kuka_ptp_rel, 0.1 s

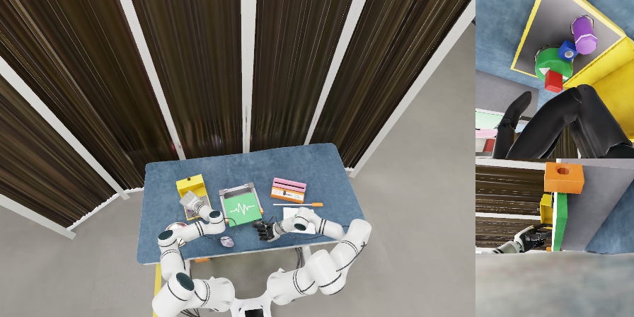R joints 29 -91 51 -107 64 54 -24, 308 -54 73, 64 77 -2, 3 -5 -100, 43, tips -20 93 114, -35 128 136, -30 86 77, -42 85 60, -61 80 54. L joints -54 -112 -54 -83 2 99 68, 465 220 78, 35 -38 -85, 73 68 0, 62, tips 13 85 124, 34 136 144, 31 83 84, 45 84 68, 61 80 58. Camera -95 34 1296, 55 -3 -83, -10 -99 -3

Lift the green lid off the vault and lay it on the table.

R: PTP_REL {A1 -0.15, A2 -0.65, A3 0.05, A4 0.60, A5 0.06, A6 -0.43, A7 0.31}
L: PTP_REL {A1 0.01, A2 -0.02, A3 0.00, A4 0.00, A5 -0.01, A6 0.00, A7 -0.09}
L: GRIP(68.3)
